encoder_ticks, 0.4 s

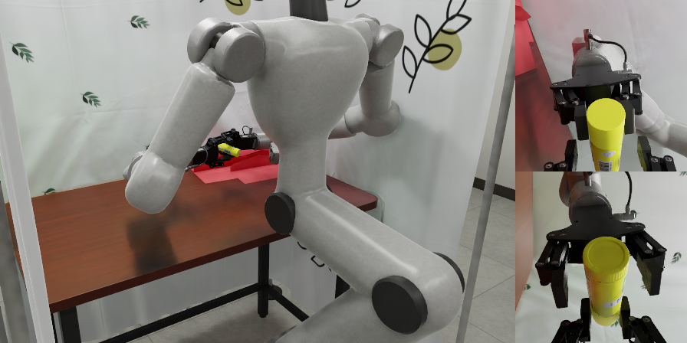R joints 21 32 -41 -69 -97 -50 -56, 388 -22 164, 8 99 10, -19 -8 98, 24. L joints -15 28 36 -77 -75 54 -48, 346 -23 157, -1 -100 0, -22 1 98, 55. Camera -754 763 577, 72 -60 -34, -63 -77 1
2282,2417,1579,1266,942,1476,1406,24,1874,2363,2462,1169,1193,2667,1503,55

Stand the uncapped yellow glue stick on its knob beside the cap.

2282,2417,1579,1265,942,1476,1407,0,1869,2365,2478,1167,1174,2654,1516,0
